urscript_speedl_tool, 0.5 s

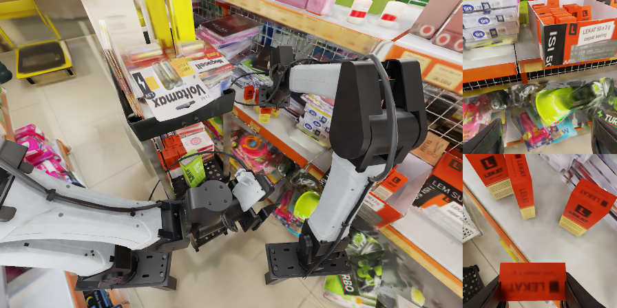R 150 420 583, -2 76 65, 100 2 0, 38. L 100 417 211, 84 26 47, 49 2 -87, 65. Camera 546, 3 78 62, 100 -3 0

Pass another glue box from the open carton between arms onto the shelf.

speedl(in_tool([0.030, -0.001, 0.080, -0.09, 0.05, 0.06]), a=5) # right
rq_move(169) # right
speedl(in_tool([-0.004, 0.000, 0.000, 0.00, -0.02, 0.01]), a=5) # left
rq_move(83) # left
